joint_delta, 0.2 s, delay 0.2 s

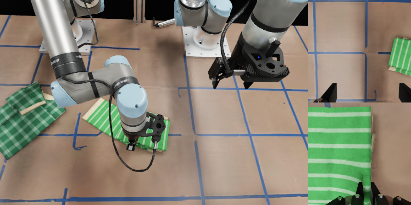R joints 110 -55 85 -121 -91 -59, 595 -11 60, 0 0 -100, 98 -18 0, 12. L joints -88 -93 -88 -86 90 2, 534 263 338, 6 0 -100, 0 -100 0, 88. Camera 860 6 810, -50 7 -86, 3 100 7

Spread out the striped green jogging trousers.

R502489500510500502488
